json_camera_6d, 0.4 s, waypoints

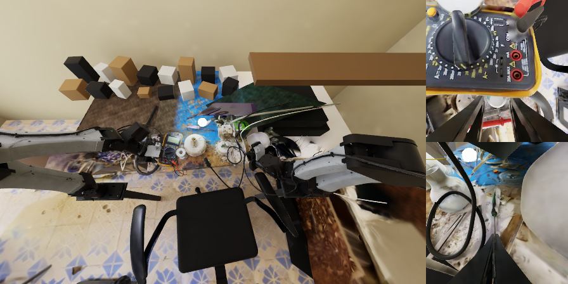R 188 67 689, -49 -35 80, 84 -45 32, 2. L -298 85 662, 35 44 83, -5 89 -45, 39. Camera 657, 1 -45 -89
{"right": {"position": [0.188, 0.067, 0.689], "rotation": [-0.246, -0.823, -0.512, 0.837, -0.447, 0.316], "gripper": 0.002}, "left": {"position": [-0.298, 0.085, 0.662], "rotation": [0.936, -0.114, -0.334, -0.054, 0.889, -0.454], "gripper": 0.039}}

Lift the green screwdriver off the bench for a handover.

{"right": {"position": [0.201, 0.077, 0.683], "rotation": [-0.248, -0.835, -0.492, 0.851, -0.430, 0.301], "gripper": 0.000}, "left": {"position": [-0.298, 0.070, 0.649], "rotation": [0.930, -0.113, -0.349, -0.054, 0.899, -0.434], "gripper": 0.040}}
